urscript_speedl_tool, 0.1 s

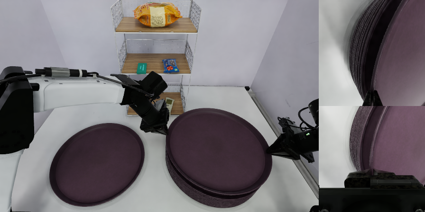R 372 460 301, -44 86 26, -82 -50 28, 6. L 30 466 384, 52 85 2, 84 -51 -17, 4. Camera 589, 1 66 75, 100 -1 0

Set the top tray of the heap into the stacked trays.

speedl(in_tool([0.003, -0.012, 0.014, 0.00, 0.00, 0.00]), a=5) # right
rq_move(255) # right
speedl(in_tool([-0.002, -0.009, 0.014, 0.00, 0.00, 0.00]), a=5) # left
rq_move(255) # left
